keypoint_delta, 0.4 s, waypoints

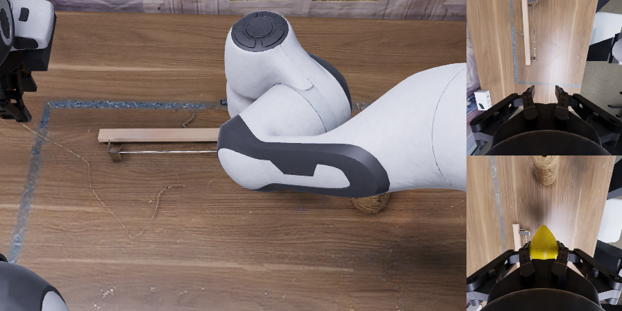R 40 854 463, 3 100 3, 2 3 -100, 52. L -318 724 487, -1 100 0, 1 0 -100, 47. Camera 1036, 0 88 47, 100 0 0

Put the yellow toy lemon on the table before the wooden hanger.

R394552518493503453491498532 L500500500500500496500500505
